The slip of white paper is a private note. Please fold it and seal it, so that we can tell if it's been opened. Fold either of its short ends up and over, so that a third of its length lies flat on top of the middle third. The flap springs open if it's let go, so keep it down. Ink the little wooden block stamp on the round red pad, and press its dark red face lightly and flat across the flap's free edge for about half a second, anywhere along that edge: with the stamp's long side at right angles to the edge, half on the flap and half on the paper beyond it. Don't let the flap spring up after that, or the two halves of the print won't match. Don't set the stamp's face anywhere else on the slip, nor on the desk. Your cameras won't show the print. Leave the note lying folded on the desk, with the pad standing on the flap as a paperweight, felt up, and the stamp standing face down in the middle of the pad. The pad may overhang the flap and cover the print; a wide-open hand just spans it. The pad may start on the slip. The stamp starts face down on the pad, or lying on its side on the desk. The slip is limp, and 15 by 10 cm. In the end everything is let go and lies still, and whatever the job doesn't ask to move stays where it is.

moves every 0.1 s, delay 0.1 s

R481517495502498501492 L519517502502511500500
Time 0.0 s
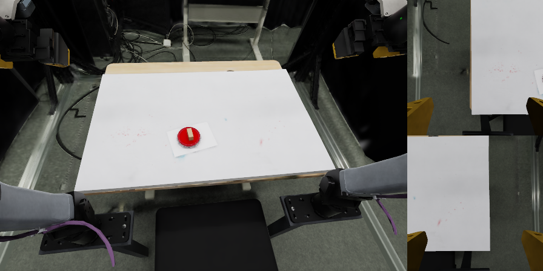C556 R594570359497589545600499510093 L418570344497590544599498511093

R462534489505497501492 L538534503504521500500
R448544485508496502488 L554547504506531500500
R448536489514499502491 L560542510511535499500
R451531497518502503487 L559538516514536498500
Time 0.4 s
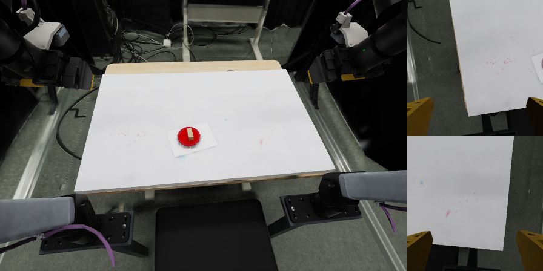C556 R580585352491591540598501521080 L430585341505591540600497492093

R451532501518504504492 L560537518515536496500
R451534502518505504488 L562538518514537495500
R451532504518507505491 L563537517514537494500
R450531504518507507487 L564536517515537493500
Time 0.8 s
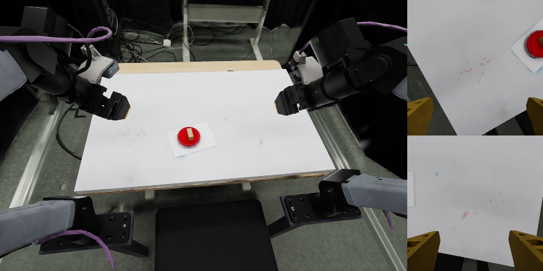C556 R562602345488588546595498530064 L448602342523589540591496458093

R448530505519507508492 L564537517514537492500
R446531505518507509488 L565540517512538492500
R444533505517507509492 L567541516511538491500
R442532504517507511487 L568540514511538490500
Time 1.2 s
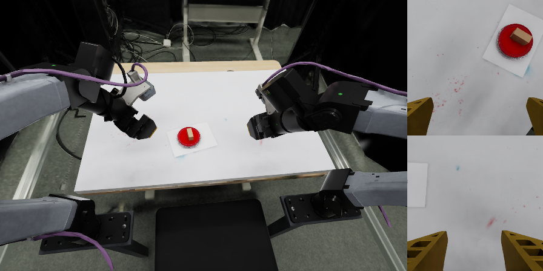C556 R547617341485584552594495534051 L464615343538586535573495432093

R440530503518506512491 L568540512511538489500
R438530502517505513487 L568539511510539488500
R437530502517504514492 L568540509509539487500
R455513506514505513500 L550522507508529488500
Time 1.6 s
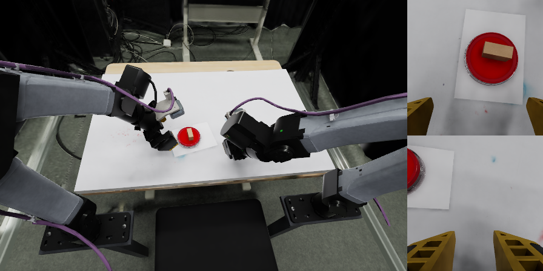C556 R528636336483578560592491538033 L484635344555582517539493408093

R473497510511506513500 L534500510509518489500
R486483513509507512500 L521483512510510490500
R492484511508506509500 L515485508507507493500
R496487509506505505500 L512488504504506494500
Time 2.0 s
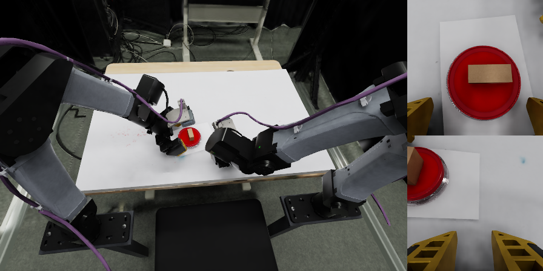C556 R520640336478574564593495537031 L492641345561579511524495403093

R498489508505505504500 L511489502503505495500
R500491507504504503500 L510491502502504496500
R499493504503502502500 L507495500501502497500
R498495503 L503497500
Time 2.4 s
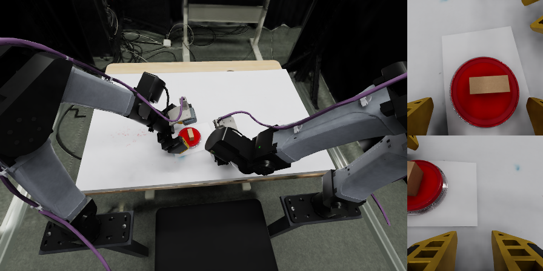C556 R519639338478570568594497534031 L494639346565576511520497402093

R498496501
R498497500
R498497500
R498498500
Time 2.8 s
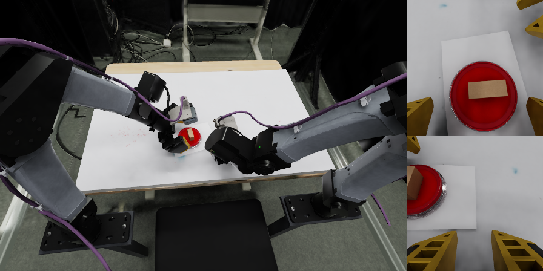C556 R519638338479569569594497533031 L495638345566575511519497402093

R498498500
R498498500
R498498500
hold
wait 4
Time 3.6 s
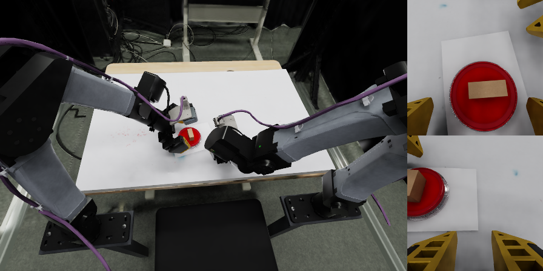C556 R519637338478569569594498533031 L495638345566575511519497402093

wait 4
L504503497
L509506495
L510507494
L509510495
L504514496
L502518497498498503500
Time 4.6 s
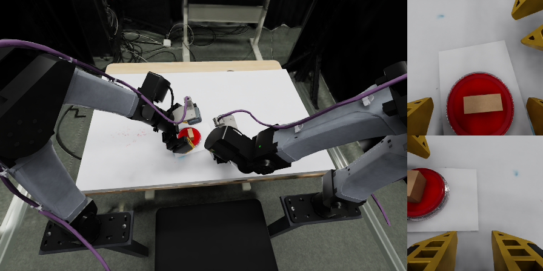C556 R519637338478569569594498533031 L499637345567573511518499402093

L501522496497498503500
L502524495497499504500
L502523496497499504500
L500520496498499503500
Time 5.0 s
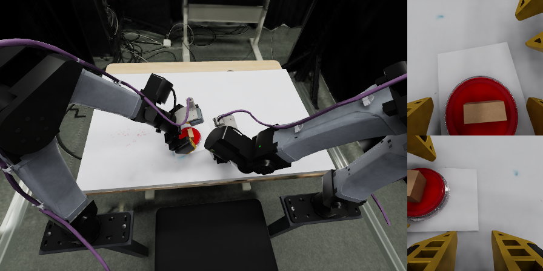C556 R519637338478569569594498533031 L500639345567573511518499402093

L499516496498498503500
L498514496498498503500
L497514495498498503500
L497514494497499503500
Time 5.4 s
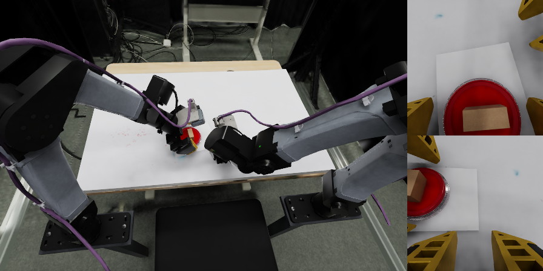C556 R518637338477569569594498533031 L501640346567573512518499402093

L497514494497499503500
L497513494497499503500
L497510496498499502500
L498505498
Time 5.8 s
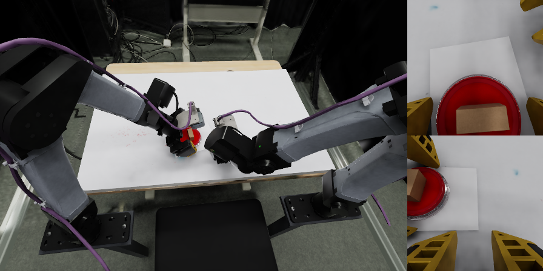C556 R519637338478569569594498533031 L500643345566574511519498402093

L499502500
L499502500
hold
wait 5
L499501499500500501476
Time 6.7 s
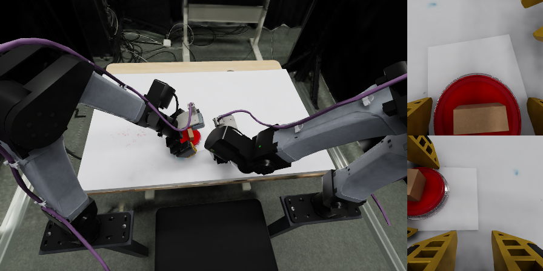C556 R519637338478569569594498533031 L500643345566575511519498402093

L499501499500500501476
L499502498499500501488
L499502498499500501490
L499501498499500501490
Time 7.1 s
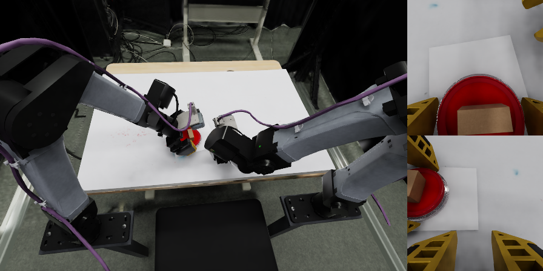C556 R519637338478569569594498533031 L500643345566574511519498402081

L499501498499500501490
L499496498
L499492498
L499487499
L499482499
L498477500
L498473501
L486474507501504499490
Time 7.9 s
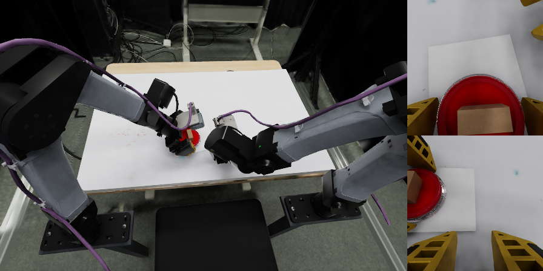C556 R519637338478569569594498533031 L499643344564576510520496402081

L474475514503508497490
L473476517504510496490
L471476516505513494490
L473478512504517493490
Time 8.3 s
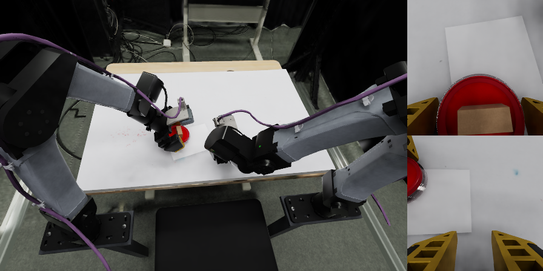C556 R519637338478569569594498533031 L489641347560579508519495402081

L476482509503517492490
L474486508502516492490
L477486505501516492490
L482485504502515492490
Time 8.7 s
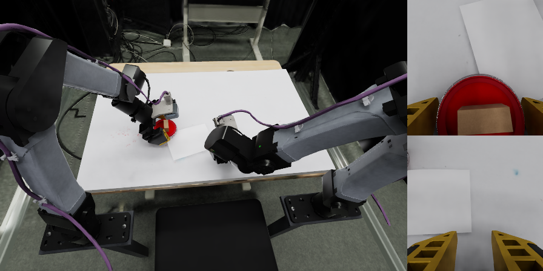C556 R519637338478569569594498533031 L478641352561579503509496400081

R498504505 L492485502502512492490
R497507510 L500486499502509492490
R495509512 L505487499501506491490
R493510513 L507487501501504491490
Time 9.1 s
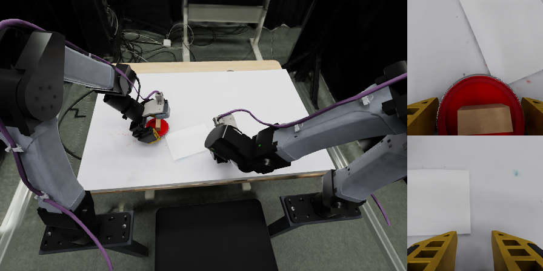C556 R519638339478569569594497533031 L473642352560580497500496400081

R491509511 L507487503502503491490
R490507511501500503500 L507486504502502492490
R490506511501500503500 L506487505502501492490
R491507511501500503500 L506487504502501492490
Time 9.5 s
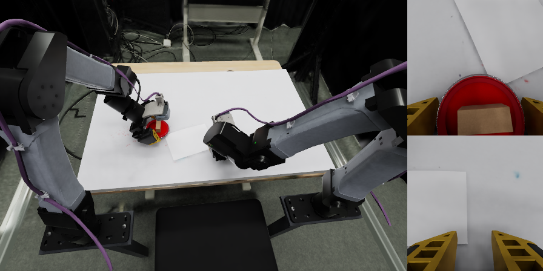C556 R519640342479570568594495533031 L473643351561579496498496400081

R492506510501500503500 L506488505502501492490
R493505507500500503500 L506488505502501492490
R493504505500500503500 L506488505502501492490
R493503504500500503500 L506487505502501492490
